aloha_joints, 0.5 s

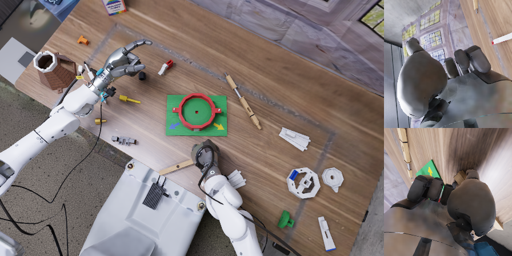R joints -42 -63 -44 -122 -66 16 26, 439 -133 15, 27 -24 -93, -67 -74 0, 44, tips -39 -141 238, -39 -196 240, -13 -152 139, 9 -147 136, 26 -157 126. L joints 57 36 17 -87 -40 -19 -1, 605 194 221, 41 -89 20, 88 32 -34, 95, tips -47 106 241, -49 218 239, -12 144 142, 9 141 144, 23 151 131. Camera 318 -134 956, 20 11 -97, 48 -88 0
[0.990, 0.621, 0.301, -1.525, -0.691, -0.327, -0.020, 1.00, -0.047, 0.106, 0.241, -0.049, 0.218, 0.239, -0.012, 0.144, 0.142, 0.009, 0.141, 0.144, 0.023, 0.151, 0.131, -0.741, -1.105, -0.770, -2.123, -1.149, 0.277, 0.455, 0.46, -0.039, -0.141, 0.238, -0.039, -0.196, 0.240, -0.013, -0.152, 0.139, 0.009, -0.147, 0.136, 0.026, -0.157, 0.126]

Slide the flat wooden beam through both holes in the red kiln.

[0.990, 0.621, 0.301, -1.525, -0.691, -0.327, -0.020, 1.00, -0.047, 0.106, 0.241, -0.049, 0.218, 0.239, -0.012, 0.144, 0.142, 0.009, 0.141, 0.144, 0.023, 0.151, 0.131, -0.741, -1.104, -0.771, -2.120, -1.150, 0.279, 0.453, 0.00, -0.034, -0.151, 0.235, -0.034, -0.182, 0.238, -0.013, -0.152, 0.139, 0.009, -0.147, 0.136, 0.026, -0.157, 0.126]
